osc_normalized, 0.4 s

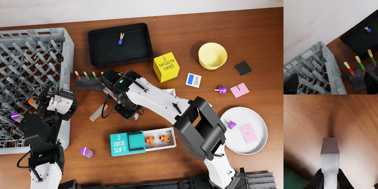R 288 43 57, -1 3 -100, 71 -70 -3, 16. L 337 258 204, 97 -16 -19, -23 -84 -49, 74. Camera 21 11 915, 36 -2 -93, -8 -100 -1

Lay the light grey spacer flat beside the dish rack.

[0.002, 0.002, -0.060, 0.001, -0.005, 0.005, 1.00, 0.002, -0.002, 0.000, -0.001, 0.003, -0.004, -0.56]
